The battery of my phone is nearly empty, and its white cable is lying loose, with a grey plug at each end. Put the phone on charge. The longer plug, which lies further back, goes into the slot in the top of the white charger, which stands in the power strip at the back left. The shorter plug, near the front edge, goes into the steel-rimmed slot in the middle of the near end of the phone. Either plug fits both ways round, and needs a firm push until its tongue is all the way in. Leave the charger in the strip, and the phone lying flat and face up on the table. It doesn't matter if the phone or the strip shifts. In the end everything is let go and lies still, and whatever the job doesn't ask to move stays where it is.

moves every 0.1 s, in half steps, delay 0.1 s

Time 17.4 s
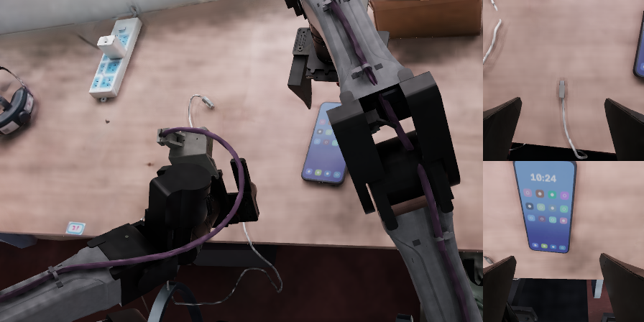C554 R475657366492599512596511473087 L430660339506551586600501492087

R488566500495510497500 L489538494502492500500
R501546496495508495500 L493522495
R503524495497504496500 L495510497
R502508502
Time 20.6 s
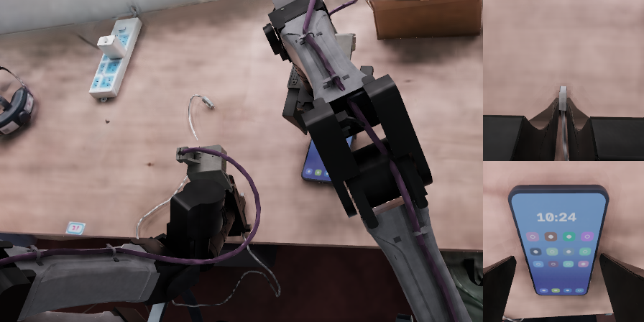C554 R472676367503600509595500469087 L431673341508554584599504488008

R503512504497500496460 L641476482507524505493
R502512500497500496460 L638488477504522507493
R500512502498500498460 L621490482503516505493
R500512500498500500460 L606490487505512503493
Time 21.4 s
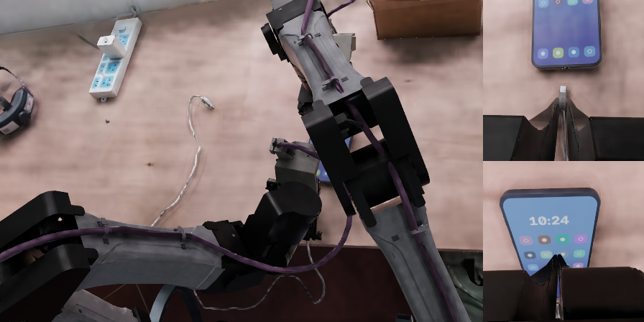C554 R473676367505600508595498469000 L462674337523554581593511466008

R498504498 L509496502
R498506498 L509496502
R498506498 L509496502
R498504498 L509496502
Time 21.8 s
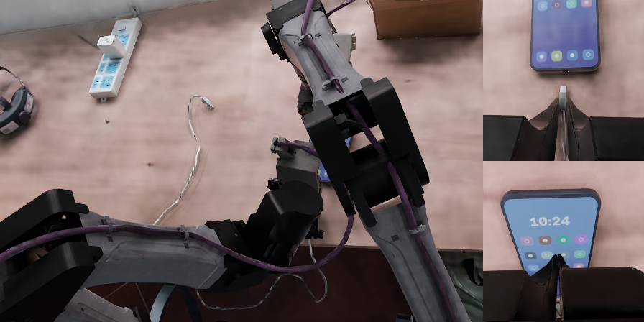C554 R472676367505600508595498469000 L462674337523554581594511466008

R498504498 L506496501
R497504496 L506498501
R497504496 L506496499
R497504496 L504498499
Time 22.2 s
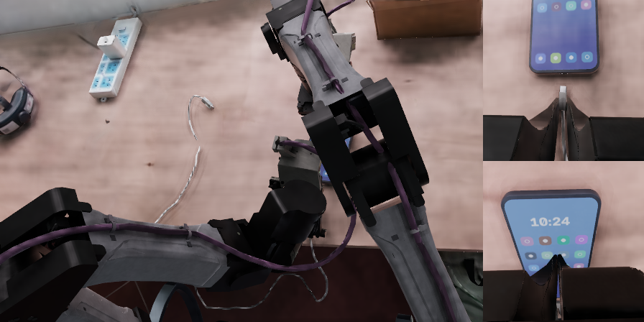C554 R472676367505600508595498469000 L463674337522554581594511467008

R497504496
R497504496
R498504498
R498504498
R500504498
R500504498
R500504498
R500504498
R500504498
R500498498
R500490498
R496488499
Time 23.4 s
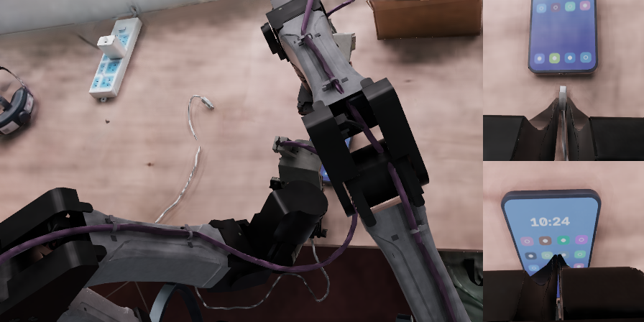C554 R472676367505600508595497469000 L463674337522554581594510468008

R494488499
R494488499500498502540
R494488499500498502540
R498488500500498500540
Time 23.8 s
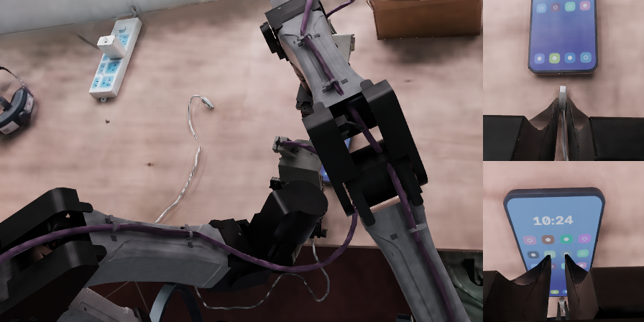C554 R471676367503600507595499469039 L463674337522554581594510468008

R507488503502498498540
R509488502502500498540
R511488502502500498522
R511488502502500498506
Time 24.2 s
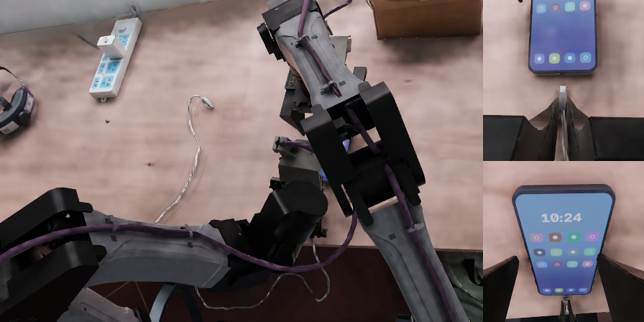C554 R470676367503600506595500469085 L463674337522553582594510468008

R511488502
R509488506
R507488505
R505488505
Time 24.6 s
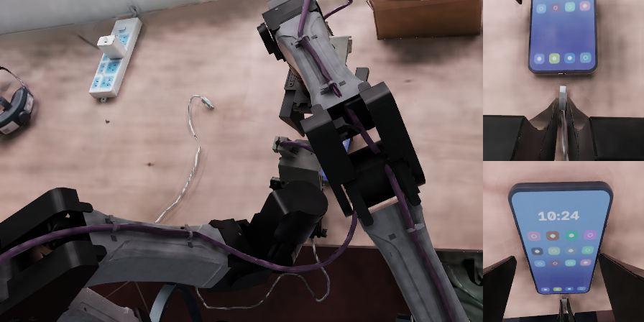C554 R470676366504600505595498469086 L463674337522553582594510468008

R501490506
R501490504
R501490504
R501490504
R499490504
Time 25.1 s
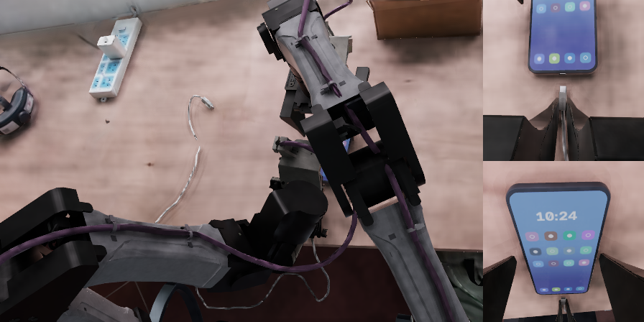C554 R471675366504600506595498469086 L463674337522553582594510468008

R501498504
R500504502
R500510500
R502516500
R503518495
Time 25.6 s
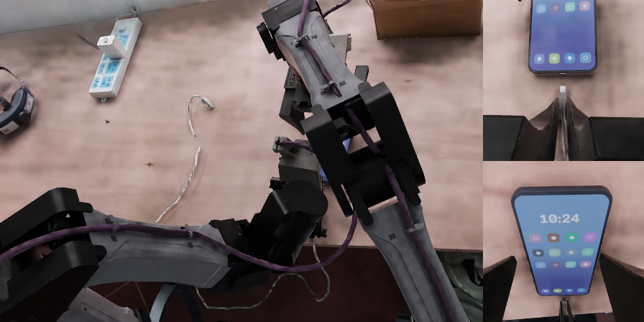C554 R470676367504600507595499470086 L463674337522553582594510468008

R503520493
R503520493
R503520493
R503520493
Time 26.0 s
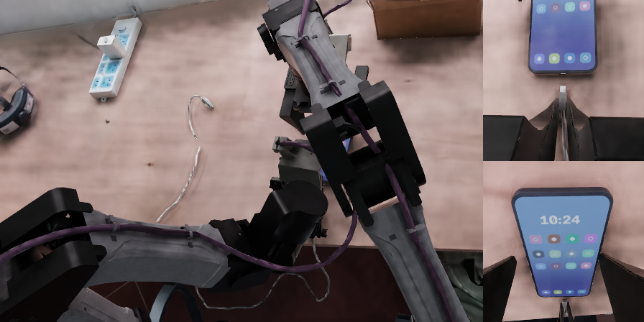C554 R470676367503600508595499470086 L463674337522553582594510468008

R503520493
R503520493
R503520493
R503520493
R503520493
R503520493
R503520493
R505510493
R505498493
R507494493
R509492494
R508492498
R506492499
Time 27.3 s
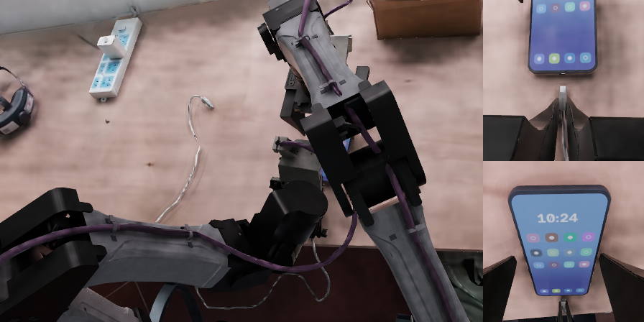C554 R471676367504600507595499470086 L463674337522553582594510468008

R504492497
R502492498
R502492498
R502492498
R502492498
R502492498
R502492498
R502492498
R502494498
hold
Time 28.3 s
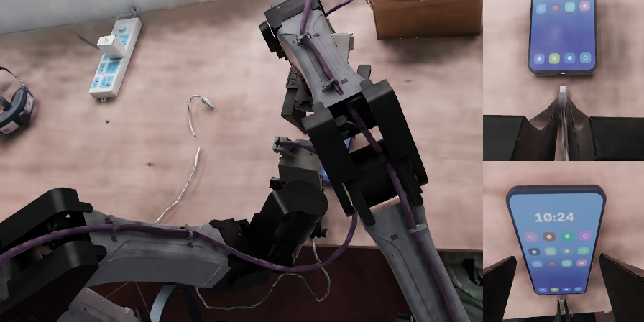C554 R471674367504600507595499470086 L463674337522553582594510468008

hold
hold
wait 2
R500506500
R500512500
